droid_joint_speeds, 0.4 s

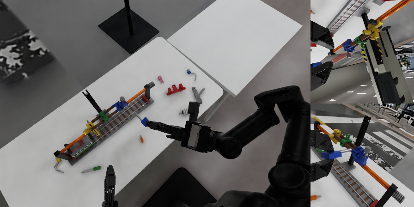R joints 137 -108 -84 -144 -112 -50 -29, 441 -146 240, 85 31 -43, -21 -54 -81, 12. L joints 5 70 -49 -134 112 -24 -4, 405 99 254, 78 -62 -11, -15 -35 93, 25. Camera 242 6 1053, 28 -27 -92, -69 -72 0

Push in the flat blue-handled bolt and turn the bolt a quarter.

[0.08, -0.38, 0.00, 0.02, 0.06, -0.26, -0.06, 1.00, 0.05, -0.25, -0.04, 0.04, 0.12, -0.07, -0.10, 0.69]
